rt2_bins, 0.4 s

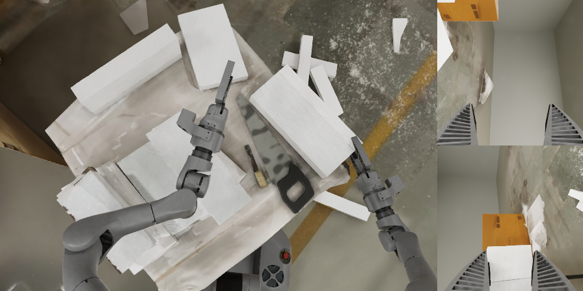R 573 -373 32, 89 38 -24, -22 -10 -97, 67. L 696 74 299, 98 -21 0, 0 0 100, 112. Camera 291 66 1442, 16 2 -99, 10 -99 0

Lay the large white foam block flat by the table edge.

0 128 129 126 128 128 128 198 128 128 128 128 128 128 13
